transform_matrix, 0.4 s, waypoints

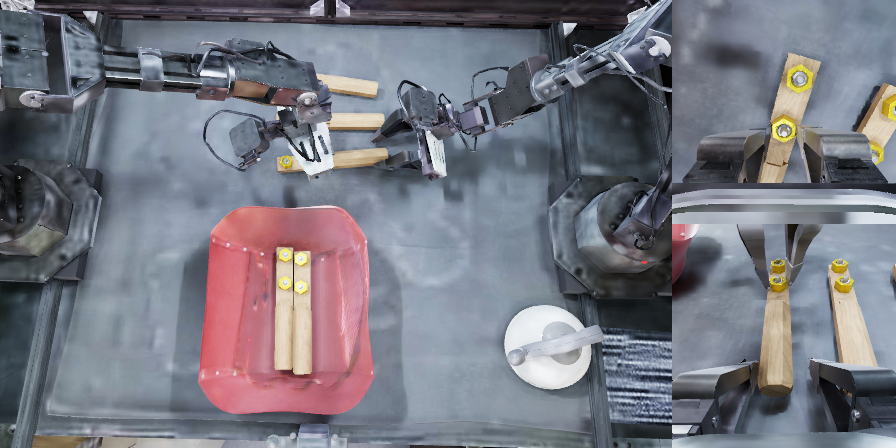R 145 -91 22, -11 84 -53, 99 12 -1, 40. L 124 21 34, -1 2 -100, 92 38 -1, 18. Camera -246 -27 831, 30 1 -95, 3 -100 0
right matrix: -0.050 0.993 -0.108 0.145 0.523 0.118 0.844 -0.091 0.851 -0.014 -0.525 0.022; gripper: 0.040
left matrix: -0.381 0.925 -0.015 0.124 0.925 0.381 0.015 0.021 0.020 -0.008 -1.000 0.034; gripper: 0.018

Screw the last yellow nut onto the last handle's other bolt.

right matrix: -0.051 0.993 -0.110 0.145 0.523 0.121 0.844 -0.092 0.851 -0.014 -0.525 0.022; gripper: 0.039
left matrix: -0.382 0.924 -0.016 0.125 0.924 0.383 0.021 0.022 0.025 -0.007 -1.000 0.036; gripper: 0.032
